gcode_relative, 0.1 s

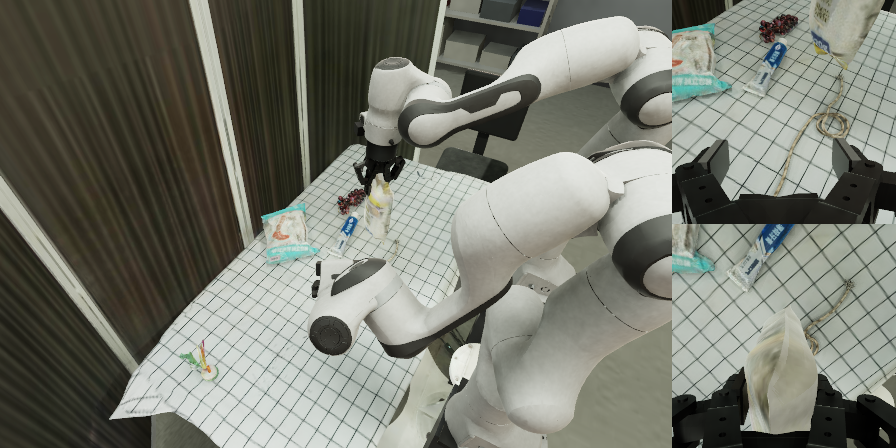R 435 -48 319, 2 3 -100, -67 -74 -3, 35. L 386 195 226, 32 -73 -60, -88 -47 10, 70. Camera 112 704 989, 36 -61 -70, -86 -51 0

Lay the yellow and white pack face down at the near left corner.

T1 G91 G1 X-0.2 Y15.4 Z3.5 A-0.3 B0.3 C-2.4 S35.3
T2 G91 G1 X-0.2 Y7.4 Z2.2 A-1.7 B-1.2 C-0.4 S69.6
